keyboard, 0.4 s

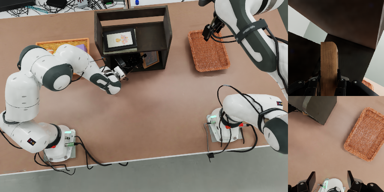R 294 638 488, 0 100 0, 80 0 60, 66. L -13 971 596, 80 -18 57, 47 -40 -78, 29. Camera 1113, -1 95 31, 100 1 0

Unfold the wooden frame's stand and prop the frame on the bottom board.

R> x1 L> a1 f3 w11 x29
